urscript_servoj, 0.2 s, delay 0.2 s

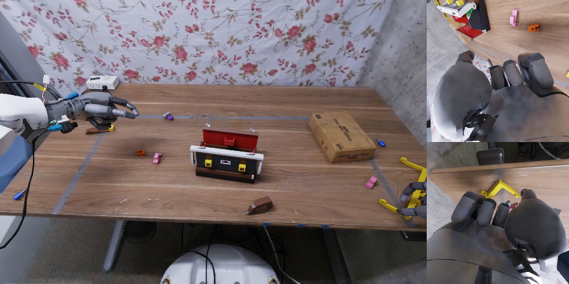R joints -95 -12 43 -123 -45 6 41, 327 -495 57, 16 21 -96, -75 67 1, 34, tips -42 -139 236, -41 -183 237, -13 -138 139, 5 -143 129, 24 -149 124. L joints 53 57 3 -91 -23 5 -41, 543 272 198, -15 -89 -44, 85 11 -51, 34, tips -57 146 225, -56 188 225, -25 148 130, -6 153 123, 13 163 111. Camera 39 18 617, 69 2 -73, 1 -100 -1
servoj([-1.6619, -0.2157, 0.7583, -2.1490, -0.7799, 0.1019, 0.7071]) # right
rq_move(163) # right
set_thumb([-0.042, -0.139, 0.236]) # right
set_index([-0.041, -0.183, 0.237]) # right
set_middle([-0.013, -0.138, 0.139]) # right
set_ring([0.005, -0.143, 0.129]) # right
set_little([0.024, -0.149, 0.124]) # right
servoj([0.9238, 1.0026, 0.0537, -1.5892, -0.3945, 0.0796, -0.7090]) # left
rq_move(164) # left
set_thumb([-0.057, 0.146, 0.225]) # left
set_index([-0.056, 0.188, 0.225]) # left
set_middle([-0.025, 0.148, 0.130]) # left
set_ring([-0.006, 0.153, 0.123]) # left
set_little([0.013, 0.163, 0.111]) # left

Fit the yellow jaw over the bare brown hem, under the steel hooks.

servoj([-1.6472, -0.2283, 0.7728, -2.1162, -0.7846, 0.0968, 0.7005]) # right
rq_move(156) # right
set_index([-0.040, -0.182, 0.236]) # right
set_ring([0.005, -0.144, 0.129]) # right
rq_move(156) # left
